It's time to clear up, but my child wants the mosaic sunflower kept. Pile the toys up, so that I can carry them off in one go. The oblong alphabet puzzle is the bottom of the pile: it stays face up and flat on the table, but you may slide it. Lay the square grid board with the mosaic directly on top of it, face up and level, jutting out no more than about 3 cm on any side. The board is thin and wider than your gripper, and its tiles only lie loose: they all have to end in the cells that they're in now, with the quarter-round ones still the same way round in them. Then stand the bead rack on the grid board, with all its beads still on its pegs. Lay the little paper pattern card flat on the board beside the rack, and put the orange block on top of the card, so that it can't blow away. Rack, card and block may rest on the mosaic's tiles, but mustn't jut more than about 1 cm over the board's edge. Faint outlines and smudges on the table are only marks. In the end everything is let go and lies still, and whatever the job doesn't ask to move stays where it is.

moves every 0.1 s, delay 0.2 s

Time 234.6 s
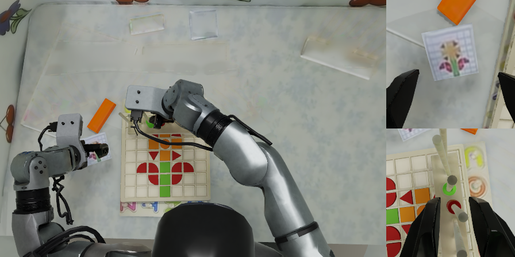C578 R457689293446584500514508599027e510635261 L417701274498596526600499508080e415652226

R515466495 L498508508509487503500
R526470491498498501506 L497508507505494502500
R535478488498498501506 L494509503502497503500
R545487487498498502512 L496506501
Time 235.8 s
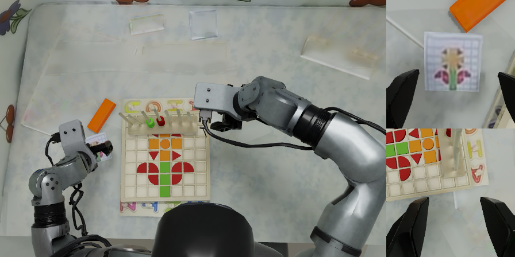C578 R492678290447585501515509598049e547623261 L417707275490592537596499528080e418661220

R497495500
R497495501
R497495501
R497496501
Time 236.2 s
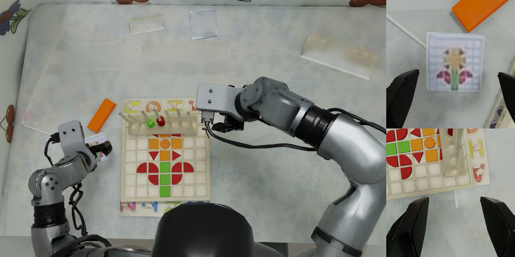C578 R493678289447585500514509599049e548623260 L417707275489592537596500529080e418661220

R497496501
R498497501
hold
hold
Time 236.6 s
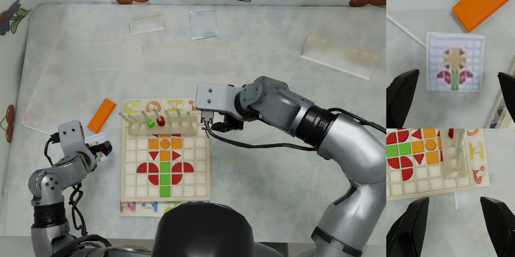C578 R492678289446584500514509599049e548623260 L417707275489592537596500529080e418661220

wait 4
L499503501
L498506502
L497508502
L498510501
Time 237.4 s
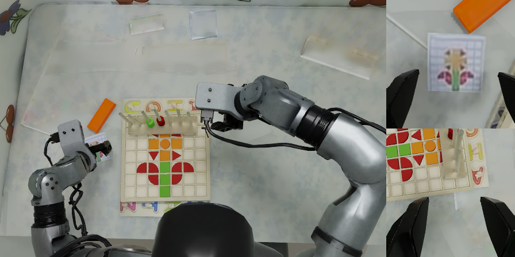C578 R492677290446584500514509599049e547623260 L417707276489592537596500529080e418662220

L498510501
L498510500
L498510500
L499510499
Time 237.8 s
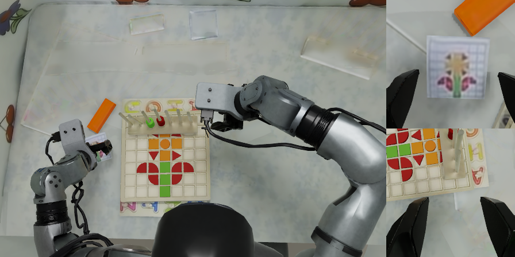C578 R492677290446584500514509599049e547623260 L416710276489592537596500529080e419662221

L500507499
L500506499
L500507499
L500508499
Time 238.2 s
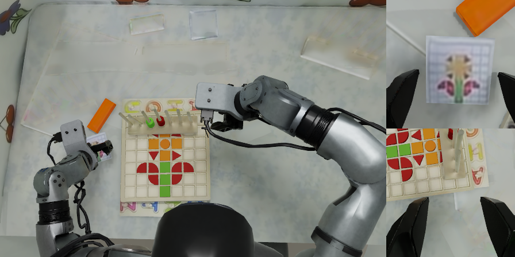C578 R492677290446584500514509599049e547623260 L416712277488592537596500529080e419663221

L500507499
L500507499
L501508498
L500500500500500500500
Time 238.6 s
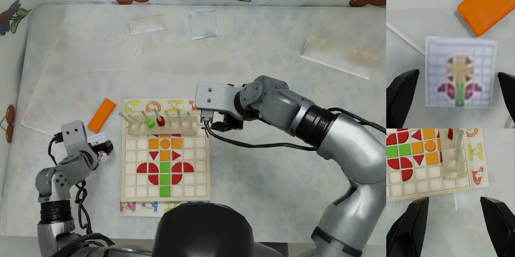C578 R492677290446584500514509599049e547623260 L415714277488592538596501529080e419664221

L500500500
hold
hold
hold
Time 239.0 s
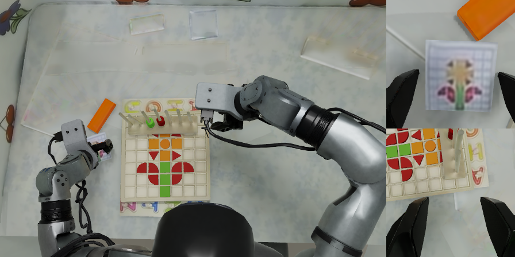C578 R492677290446584500514509599049e547623260 L415714278488591539596501529080e419664221

hold
L502502497
L503503494498500499500
L503503494
L504503495
L503503496499500499488
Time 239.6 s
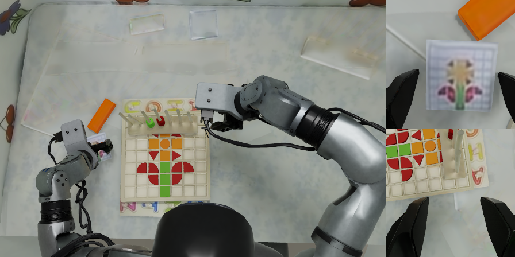C578 R492677290446584500514509599049e547623260 L415714277488591538596501529080e419664221

L503503496499500499488
L502503496499500499492
L502503497
L502503497
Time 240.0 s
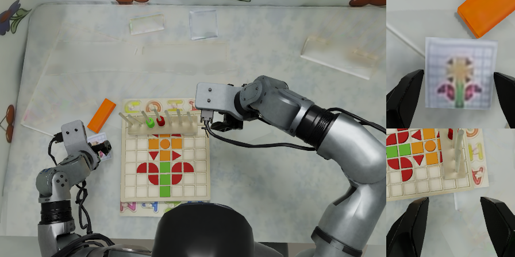C578 R492677290446584500514509599049e547623260 L415714277488592538596501529070e419664221

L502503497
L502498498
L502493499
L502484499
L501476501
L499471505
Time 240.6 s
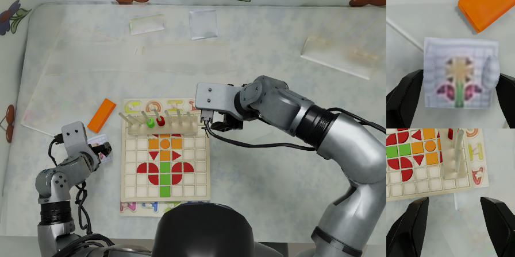C578 R492677290446584500514509599049e547623260 L416713275488593536596501529069e419663220

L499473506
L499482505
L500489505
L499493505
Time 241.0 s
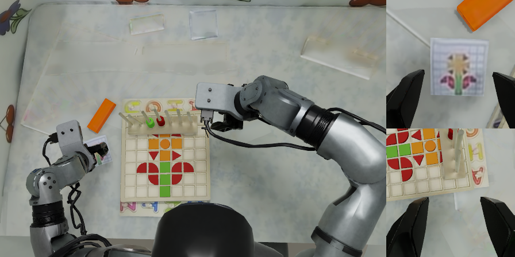C578 R492677290446584500514509599049e547623260 L416707275489593535596501529069e418661221

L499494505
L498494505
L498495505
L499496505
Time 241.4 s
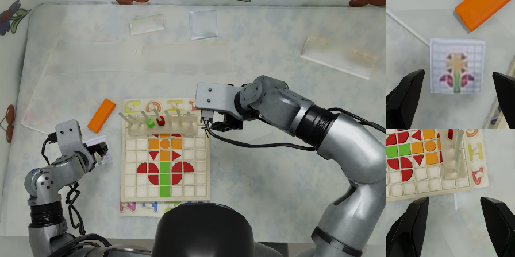C578 R492677290446584500514509599049e547623260 L416706275489593535596500529069e418660221

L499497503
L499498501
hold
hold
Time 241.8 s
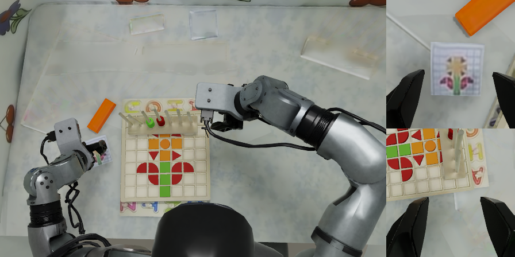C578 R492677290446584500514509599049e547623260 L416705276489592537596500529069e418660221

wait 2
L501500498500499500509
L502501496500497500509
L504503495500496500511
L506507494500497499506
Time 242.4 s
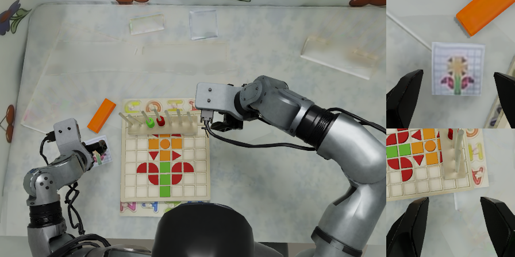C578 R492677290446584500514509599049e547623260 L416704276488592537595501530073e418660220

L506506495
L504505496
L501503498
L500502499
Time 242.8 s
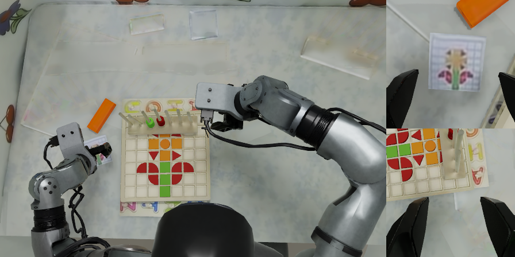C578 R492677290446584500514509599049e547623260 L417706274487592536595500533081e418662218

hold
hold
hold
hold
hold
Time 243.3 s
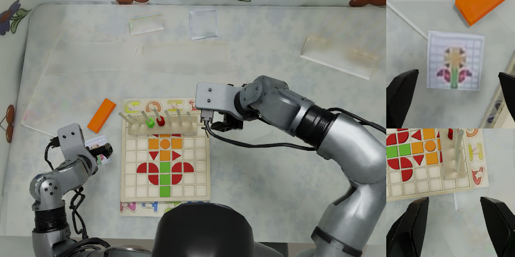C578 R492677290446584500514509599049e547623260 L418706273488592537595500533081e418662218

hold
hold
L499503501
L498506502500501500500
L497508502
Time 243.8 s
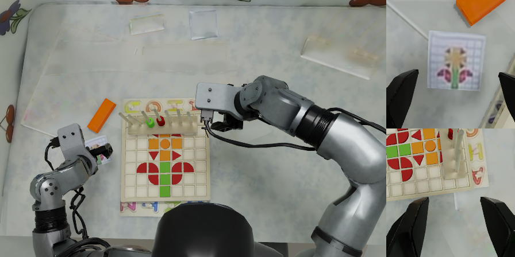C578 R492677290446584500514509599049e547623260 L417707273487592537594500533081e419662218

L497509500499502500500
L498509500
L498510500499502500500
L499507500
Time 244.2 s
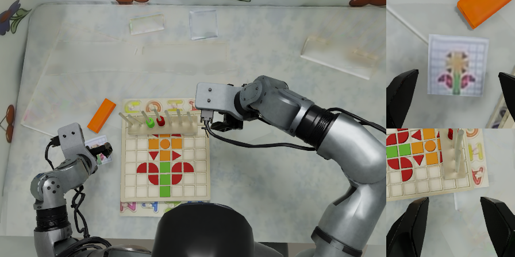C578 R492677290446584500514509599049e547623260 L416709274488592537595500532081e419663219

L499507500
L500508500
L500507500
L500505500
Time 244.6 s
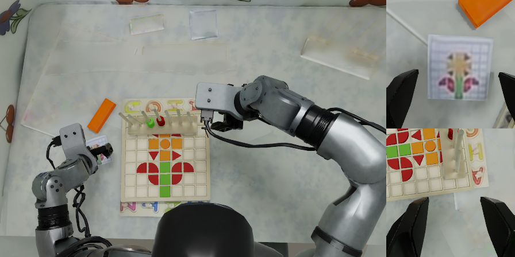C578 R492677290446584500514509599049e547623260 L416711274488592537595500530081e419663219

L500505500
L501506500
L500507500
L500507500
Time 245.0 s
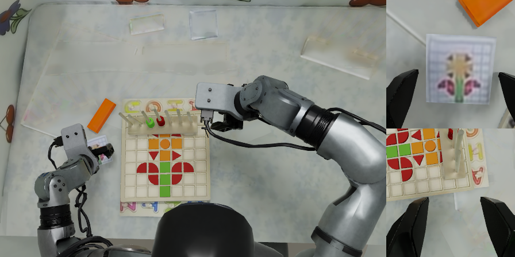C578 R492677290446584500514509599049e547623260 L416713274488592537595500530081e420664219

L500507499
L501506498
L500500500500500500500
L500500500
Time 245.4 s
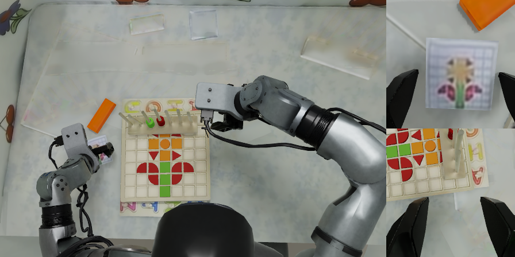C578 R492677290446584500514509599049e547623260 L416714275487592538595501531081e420664219

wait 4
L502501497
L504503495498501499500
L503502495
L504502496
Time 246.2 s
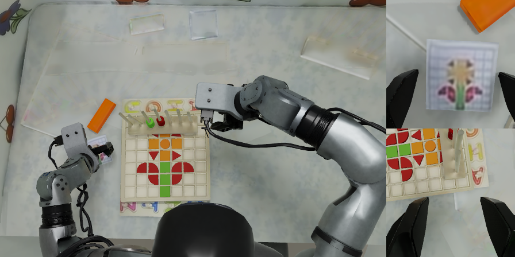C578 R492677290446584500514509599049e547623260 L415714275487591538595501531081e420665219

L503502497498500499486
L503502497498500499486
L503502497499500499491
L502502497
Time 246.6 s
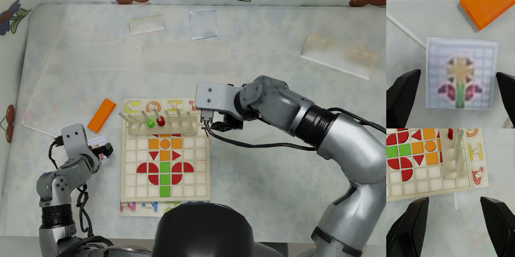C578 R492677290446584500514509599049e547623260 L416714275487592538595501530073e420664219

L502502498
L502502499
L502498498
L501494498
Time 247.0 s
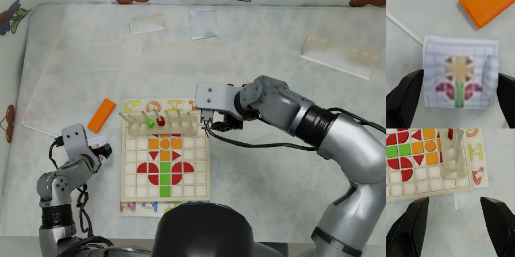C578 R492677290446584500514509599049e547623260 L416714275487592538595501531069e420664219

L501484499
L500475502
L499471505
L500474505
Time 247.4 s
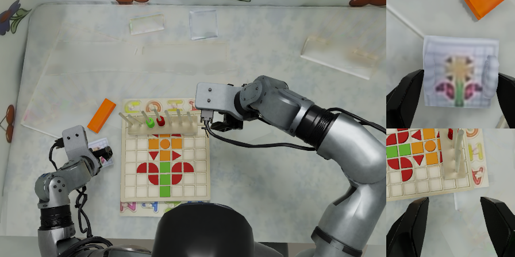C578 R492677290446584500514509599049e547623260 L417712273488593535595500530069e419664219

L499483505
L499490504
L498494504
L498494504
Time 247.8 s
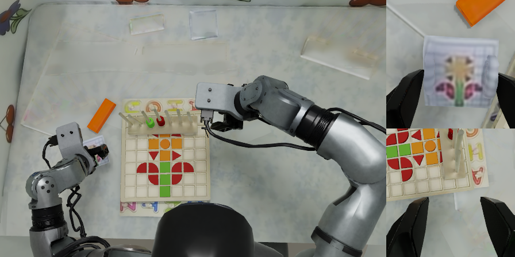C578 R492677290446584500514509599049e547623260 L417706273489593535595500530069e418661219

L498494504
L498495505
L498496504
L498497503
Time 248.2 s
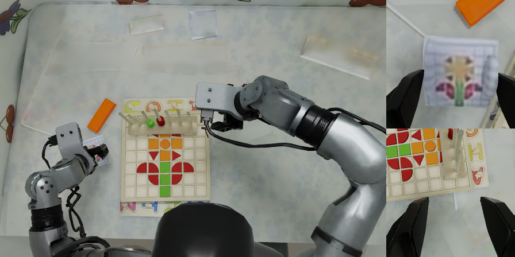C578 R492677290446584500514509599049e547623260 L417705273489593536595500530069e418661219

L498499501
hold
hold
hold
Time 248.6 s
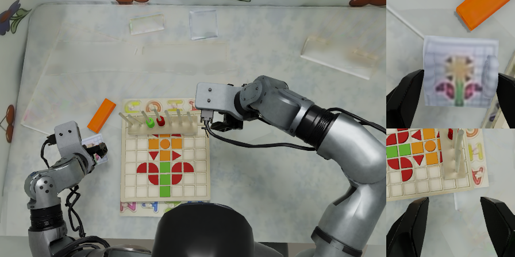C578 R492677290446584500514509599049e547623260 L416704274488592537595500530069e418661219

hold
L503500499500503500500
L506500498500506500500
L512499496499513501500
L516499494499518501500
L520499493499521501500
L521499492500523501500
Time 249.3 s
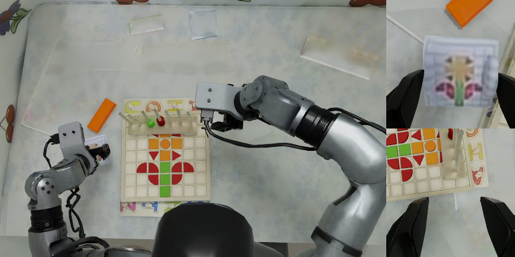C578 R492677290446584500514509599049e547623260 L419704274492592538598499521069e418660219

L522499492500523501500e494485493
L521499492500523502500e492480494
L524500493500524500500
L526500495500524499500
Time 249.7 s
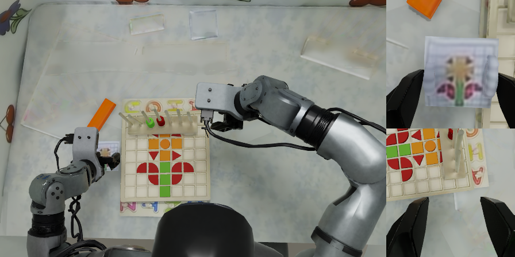C578 R492677290446584500514509599049e547623260 L426703270502592538600500494069e417658217

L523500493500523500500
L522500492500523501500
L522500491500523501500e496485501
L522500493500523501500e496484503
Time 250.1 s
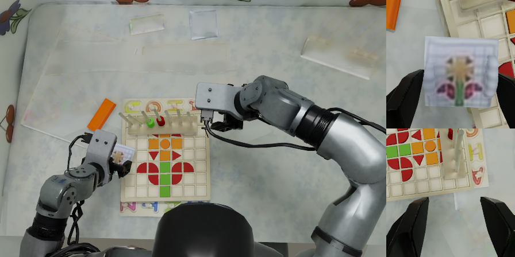C578 R492677290446584500514509599049e547623260 L434703268513592537594499467069e415653217

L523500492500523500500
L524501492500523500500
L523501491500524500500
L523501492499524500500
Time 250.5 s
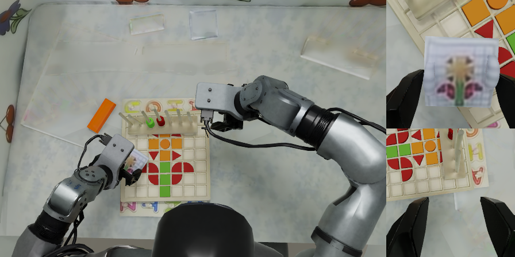C578 R492677290446584500514509599049e547623260 L441702266522592532581500442069e414648218

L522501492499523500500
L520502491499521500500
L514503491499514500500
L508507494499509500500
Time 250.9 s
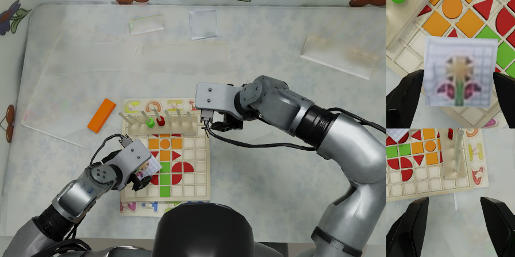C578 R492677290446584500514509599049e547623260 L449701264531592525562501421069e413644221

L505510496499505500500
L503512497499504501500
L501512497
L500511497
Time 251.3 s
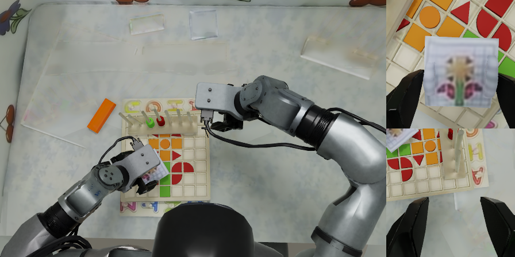C578 R492677290446584500514509599049e547623260 L452703262534592521552501414069e413644223

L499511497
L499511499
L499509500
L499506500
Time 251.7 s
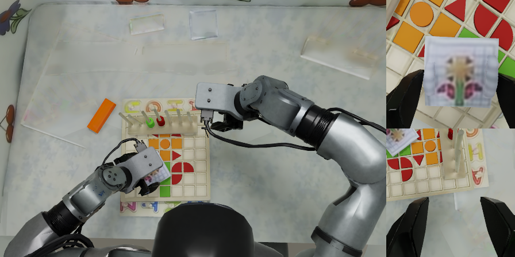C578 R492677290446584500514509599049e547623260 L453706261534592519550500414069e414646223

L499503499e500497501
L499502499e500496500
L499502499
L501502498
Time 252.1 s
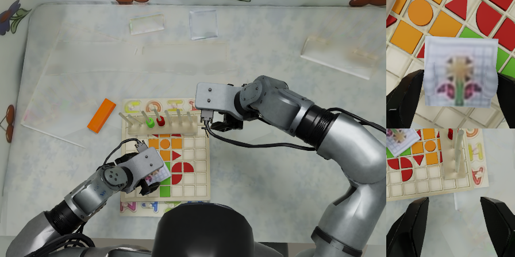C578 R492677290446584500514509599049e547623260 L452707262533592520550501414069e414646223

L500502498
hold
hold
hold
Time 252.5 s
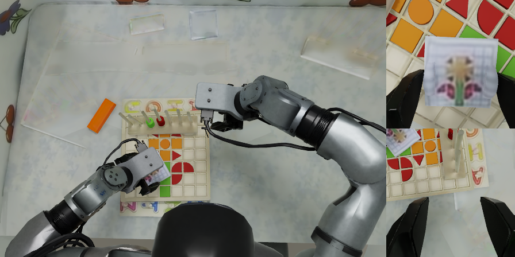C578 R492677290446584500514509599049e547623260 L452708262533592520550501414069e414646224

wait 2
L500500500500501500513
L500500500500501500513
L499500500500501500509
hold
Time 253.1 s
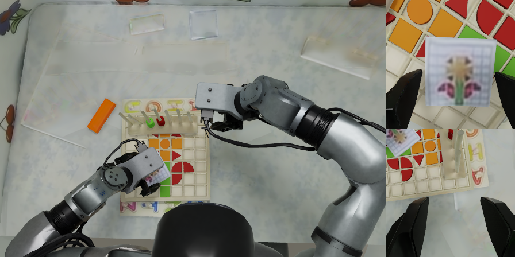C578 R492677290446584500514509599049e547623260 L452708261533592520551500414076e414646224

hold
hold
hold
L499493501
